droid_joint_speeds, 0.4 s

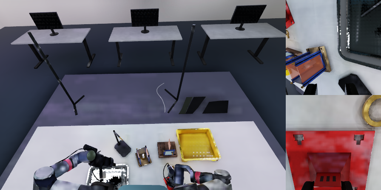R joints -37 -68 66 -127 -36 69 -35, 162 -232 41, 0 0 -100, 37 -93 0, 28. L joints -9 105 -20 -123 125 39 -98, 239 244 210, 1 -57 -82, 0 82 -57, 29. Camera -84 -27 1337, 69 3 -73, 1 -100 -3

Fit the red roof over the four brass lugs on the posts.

[-0.17, -0.09, -0.12, -0.31, -0.24, 0.28, 0.10, 1.00, 0.00, 0.00, 0.00, 0.00, 0.00, 0.00, 0.00, 0.35]
